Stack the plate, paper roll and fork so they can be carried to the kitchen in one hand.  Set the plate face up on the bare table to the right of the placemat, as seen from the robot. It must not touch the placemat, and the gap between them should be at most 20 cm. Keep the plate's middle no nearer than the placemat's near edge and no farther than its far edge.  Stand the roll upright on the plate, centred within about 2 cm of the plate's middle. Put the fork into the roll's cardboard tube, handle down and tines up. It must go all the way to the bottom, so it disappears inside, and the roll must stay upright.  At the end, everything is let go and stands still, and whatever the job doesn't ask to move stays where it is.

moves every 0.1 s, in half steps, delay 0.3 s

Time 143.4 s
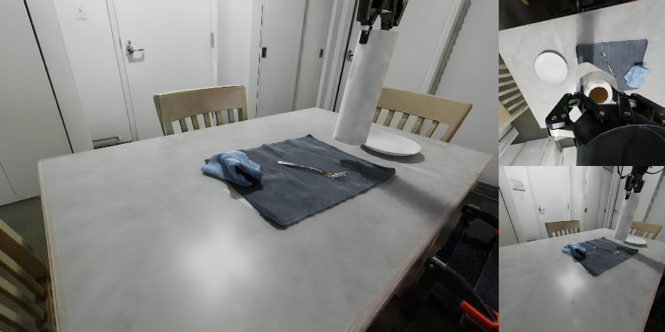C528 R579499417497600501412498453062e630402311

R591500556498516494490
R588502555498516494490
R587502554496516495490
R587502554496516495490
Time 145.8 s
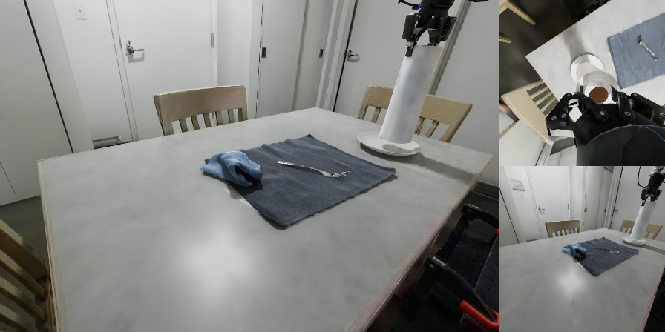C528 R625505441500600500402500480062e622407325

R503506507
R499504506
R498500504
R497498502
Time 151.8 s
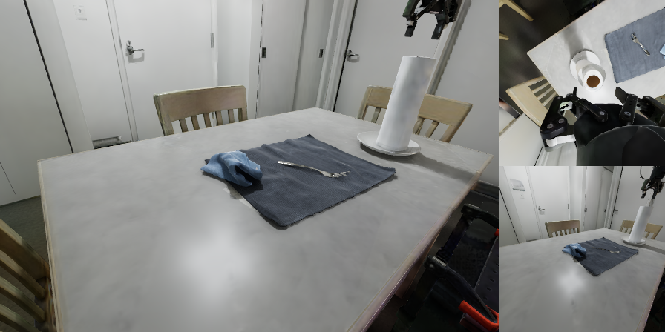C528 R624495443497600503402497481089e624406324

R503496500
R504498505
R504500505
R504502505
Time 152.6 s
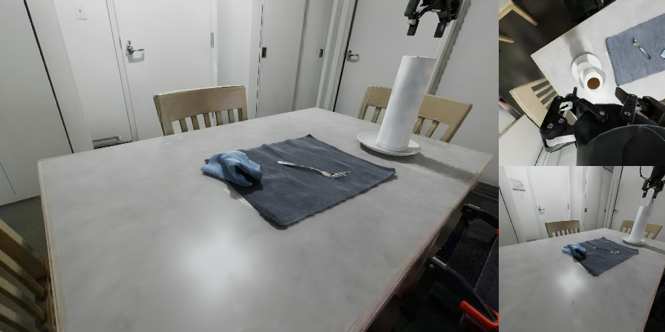C528 R625494442500600500402500480089e624406324

hold
hold
R475498482502514506460
R450498463506528511460
R449498462506528511463
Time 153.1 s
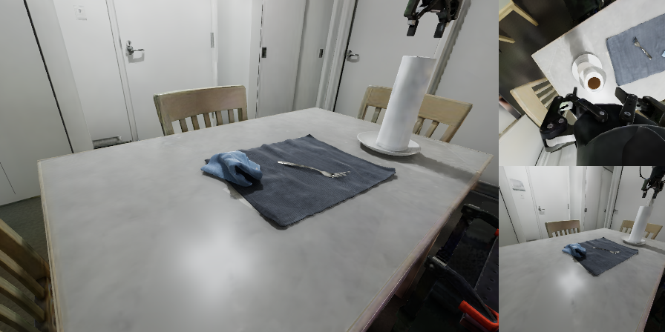C528 R625494442501600500402501480089e623406324

R439502449508532517473
R434506443509538521482
R432518437509544524491
R428524432509548524500
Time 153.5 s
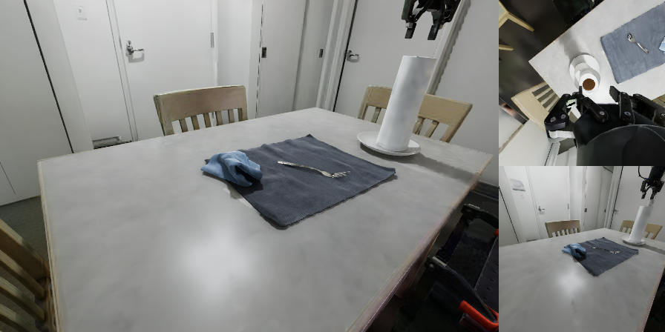C528 R620494440499600500400499491063e625405322

R431532433507548525500
R435538434508550527500
R440542438507550528500
R444544440505550529500
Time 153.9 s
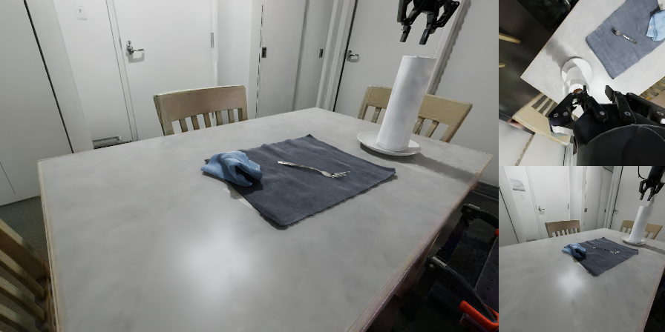C528 R612497434492600503401491513049e630403316

R445546441504550530500
R445546444502550532500
R450546448499550531500
R453546451499550531500
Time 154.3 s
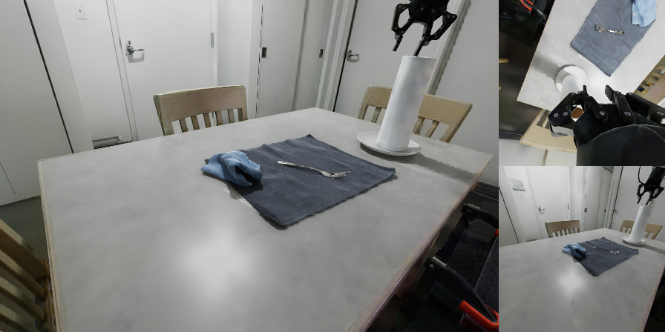C528 R606504428484598508409482537049e636402311

R458546454499550531500
R461548454498552532500
R464548455497552531500
R464548455495550532500
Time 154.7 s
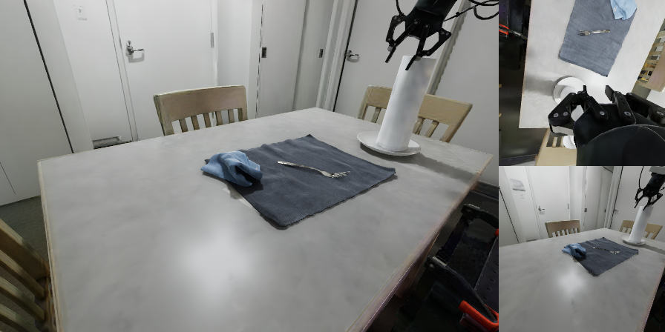C528 R600511423475596511423473557049e638402308

R465548456494550531500
R463548458492550532500
R469550458491550530500
R473554460490548529500
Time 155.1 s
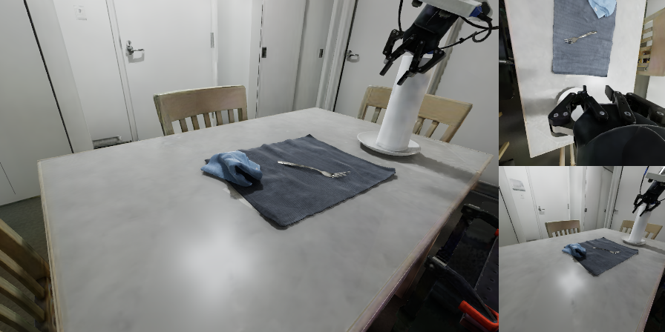C528 R596519418465592516443466575049e639402308

R478556459487546528500
R482560461488544527500
R484564461487544526500
R486566460486544524500
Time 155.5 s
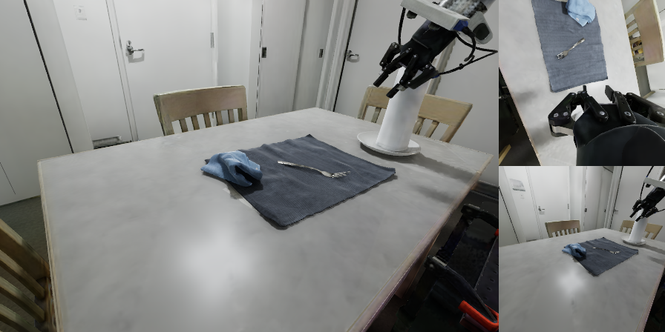C528 R590526414455587520469464588049e638402309

R488568459485542522500
R486570457482540522500
R485572453480538523500
R483572450479538525500
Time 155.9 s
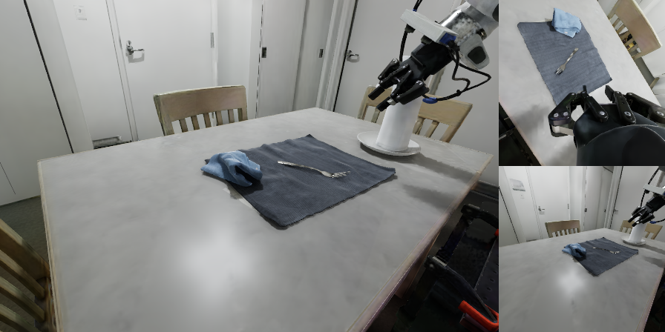C528 R585533409446580524495468595049e635403312

R482574445479538525500
R481576441477538526500
R478578433476536527500
R478576431476534524500
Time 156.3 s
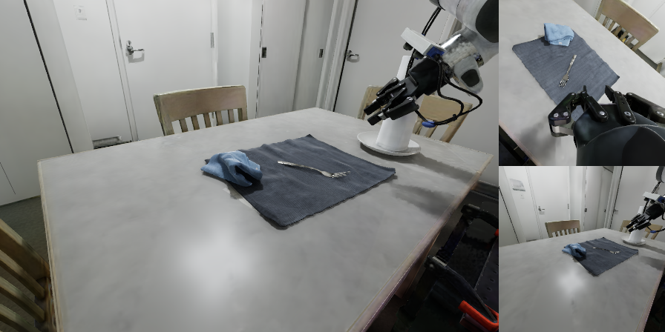C528 R580541404439574528518479596049e626403316

R487564439481524515500
R488556440488516507500
R486546444491510502500
R488540446494506499500
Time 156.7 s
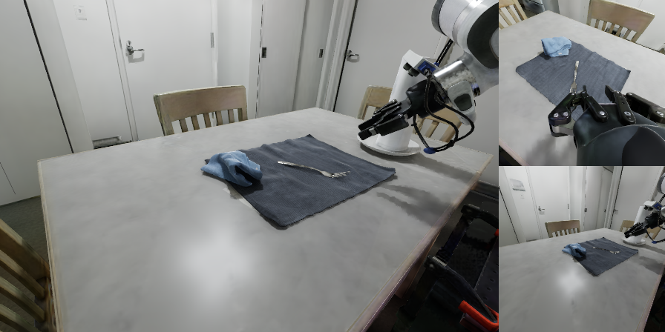C528 R575550397433567531537494593049e617405319

R490536446496504498500
R495534453
R501530456
R502528458
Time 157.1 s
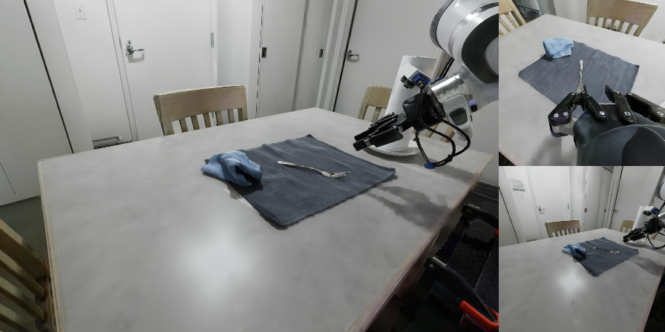C528 R571555392432566532542498591049e610407320

R503526459
R503526459496502498500
R503526459
R507522464
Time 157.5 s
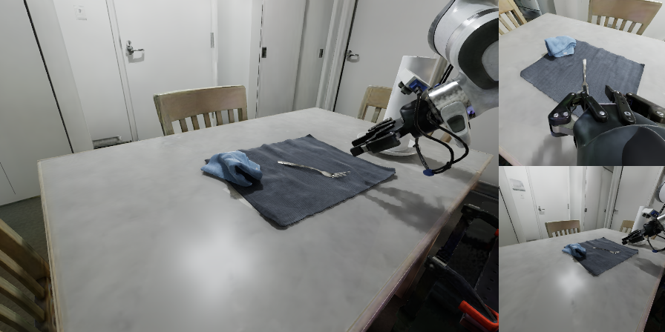C528 R569557389432566532542498591049e608408321

R509520467
R510516471
R512516473
R512514473
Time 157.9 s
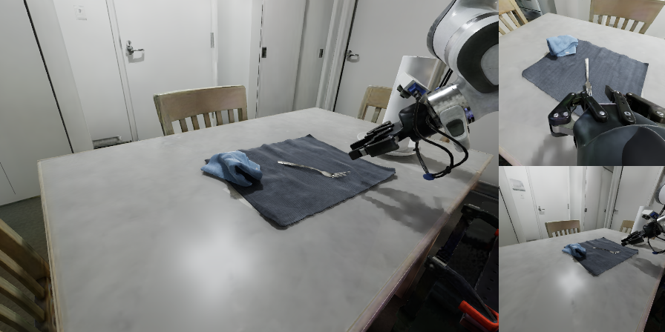C528 R568558387432566532542499591049e606409321

R512514473
R511512476
R507508484
R505502493
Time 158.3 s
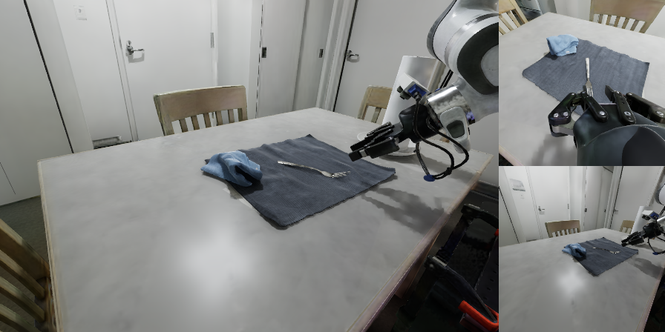C528 R568559386432566532542499591049e606409321

hold
R502498503
R502498503
R502498503
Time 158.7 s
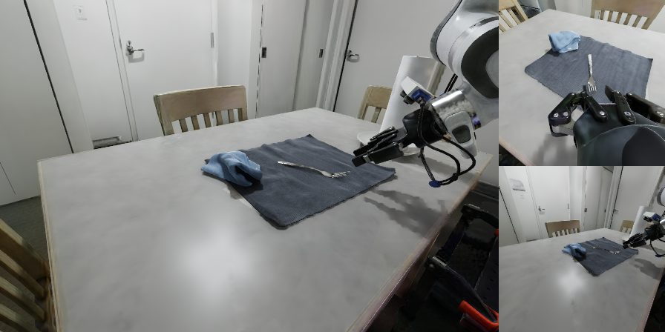C528 R569561383433567531542500591049e605409321

R502498503
R502498503
R500498503
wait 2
R498496501
R500496503
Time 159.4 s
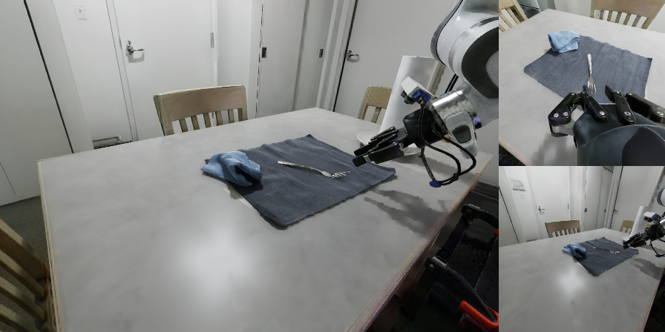C528 R570561384433567532543500590049e605409321

R498496504
R485516507
R476534509
R476540509
R479552509
R485556510
R486556511
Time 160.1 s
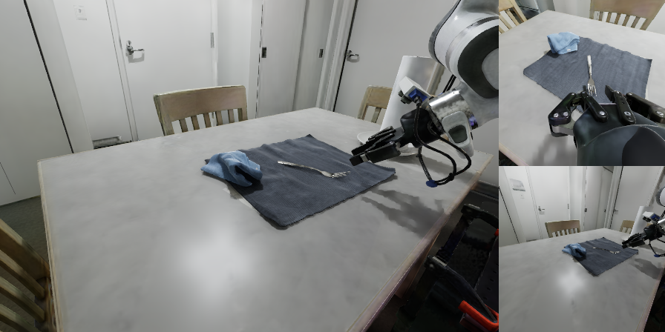C528 R567561384433567533543500590049e604409321

R488552510
R493540508
R495536507
R495534507
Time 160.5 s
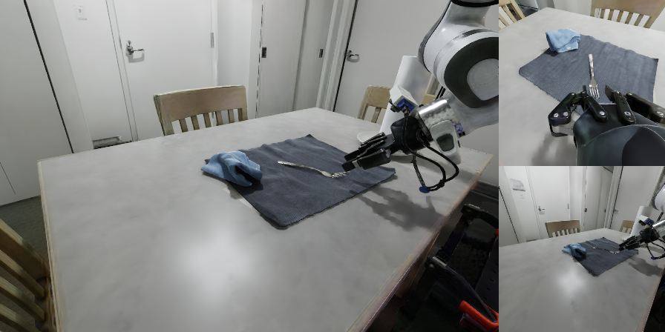C528 R565566385433567533543499590049e597413323

R493532508
R492534506
R494536505
R495530504
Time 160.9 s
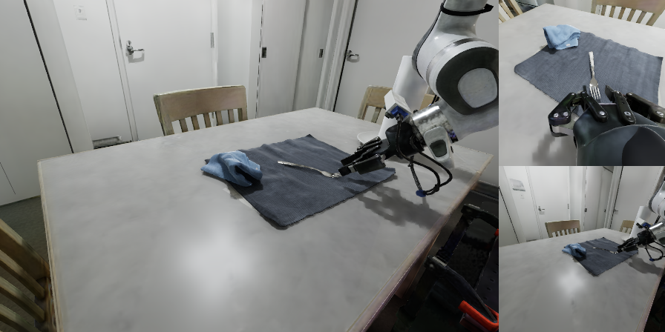C528 R564569386433567532543499590049e593416324

R497526502
R498520501
R498518501
R498516501
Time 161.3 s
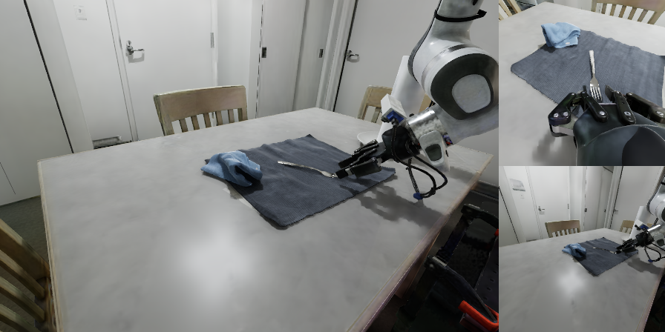C528 R563571386434567532543498590049e590418325

R498514501
R501514502
R500512500
R500508500
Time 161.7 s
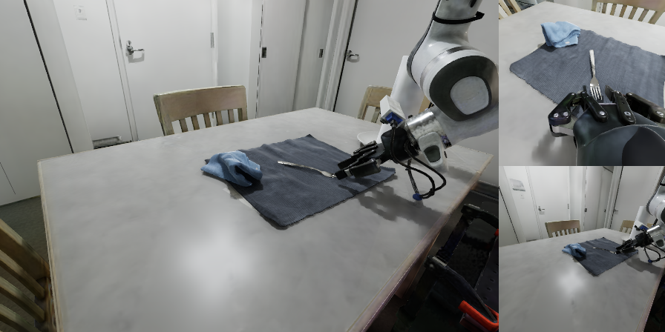C528 R562572386433567532542498591049e589419326

hold
hold
R499496498
R499496498
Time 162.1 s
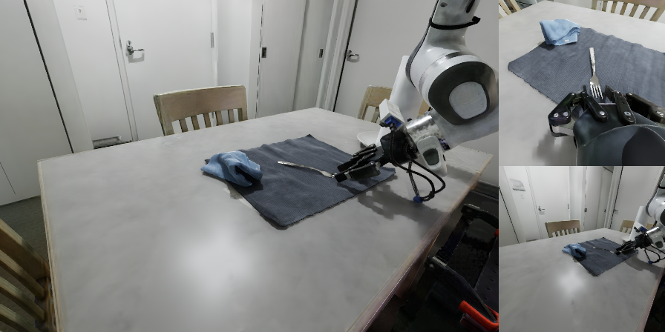C528 R563574387433567532542499591049e587421326

R499496498
R499496498
R499496498
R499496498
R499496498
R499496498
R499496498500502500460
R499496498500502500460
R499496498500502500460
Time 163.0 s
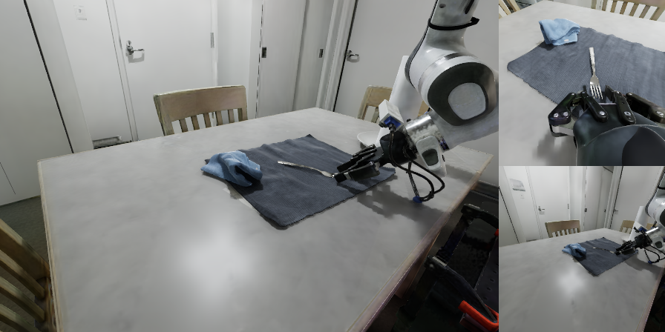C528 R563574387433567532543500590049e587421327

R499496498500500500463
R500496497500500500472
R500498497500500500477
R502498496500500500478
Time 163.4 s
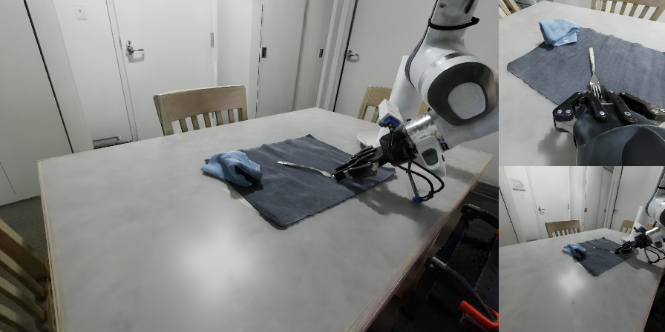C528 R562574387433567532543500590026e587421327

R502500496500500500478
R502500496
hold
hold
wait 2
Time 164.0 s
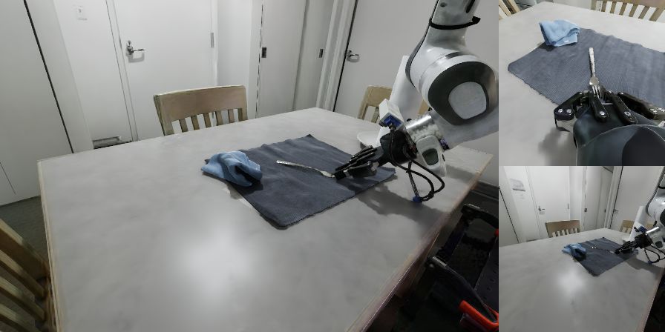C528 R562573387433567532543500590023e587420326

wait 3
R505454503
R509406508
R530370525
R547344539
R567346552502498503490
R579356557507496502490
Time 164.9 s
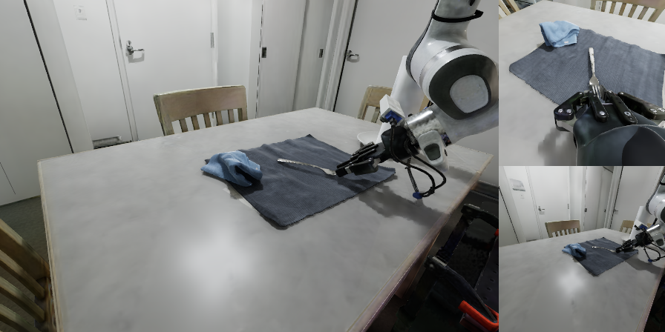C528 R563569387435569532543499590023e592417324

R575372552518488493490
R567384549526482487490
R552396540532476482490
R543402535535470477490
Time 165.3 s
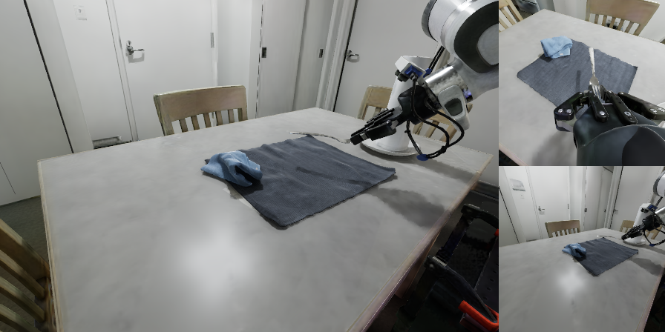C528 R572550395436570532541495591023e616406318

R539408533537468476490
R538410531537466473490
R534414529537466473490
R532416528536468471490
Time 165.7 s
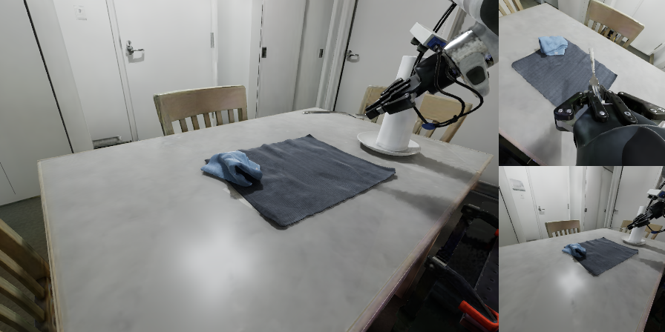C528 R580535402440571535530479593023e636403311

R531418526535470470490
R530422525532470469490
R529426523532470469490
R529432520531470468490
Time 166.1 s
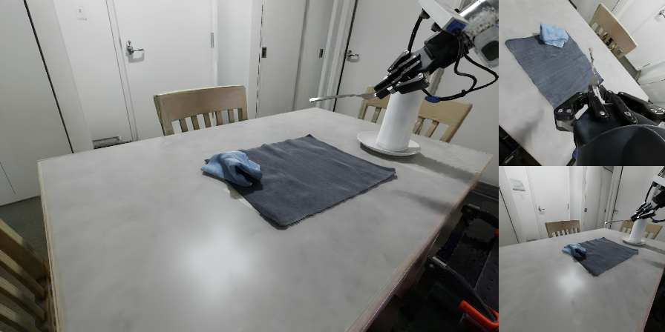C528 R584523407444573539509459591023e648403304

R529436520529470466490
R528440519527470466490
R527442517524470466490
R525446516522470464490
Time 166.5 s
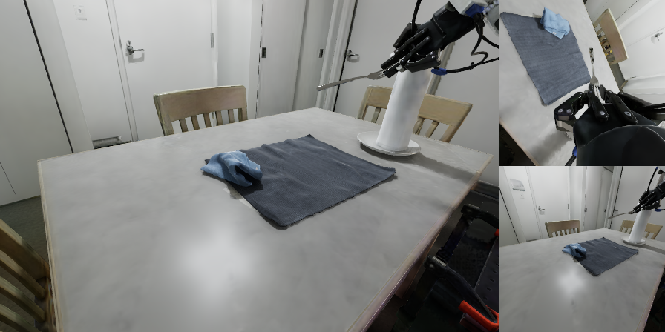C528 R588511411449574544487443581023e651404294

R525448516520468464490
R524446517518468462490
R525446518518468462490
R525444521518468462490
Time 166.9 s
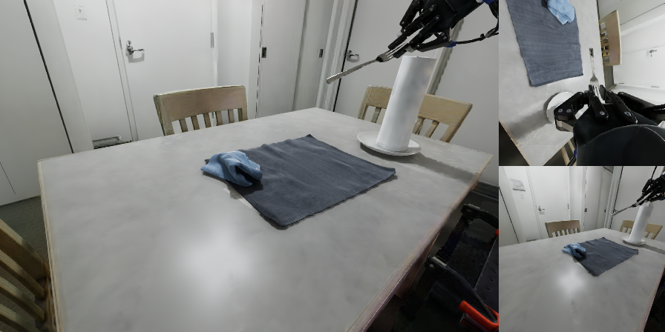C528 R591500414455575549465435568023e650404286

R526446523519466459490
R529446523517464458490
R531446526516464456490
R534448529515466455490
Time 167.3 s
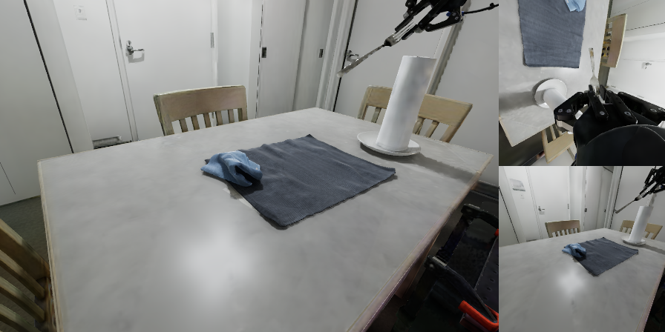C528 R593490417461575553445435553023e647405279

R537448530515466455490
R538448531514466453490
R540450534512464452490
R544448536512466452490
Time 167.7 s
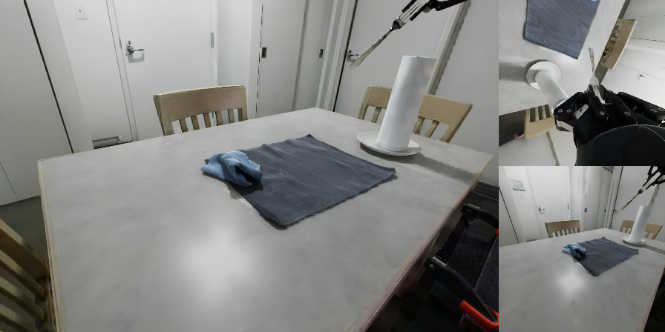C528 R596480420466575556427441534023e646405275

R550448540511466453490
R552450543510466451490
R559452545508466450490
R566454550508466450490
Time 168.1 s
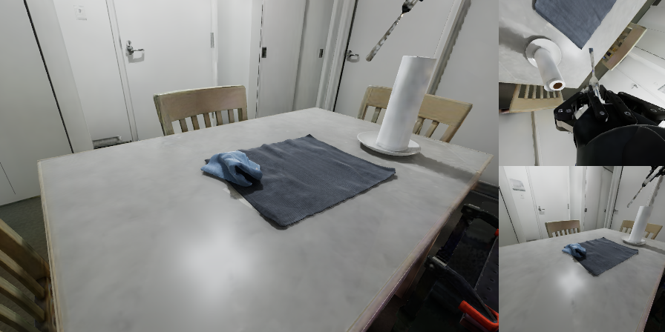C528 R600470424472575559412455515023e645406274

R577462558508468450490
R580472562505470452490
R572488558502478460490
R565504556498484468490
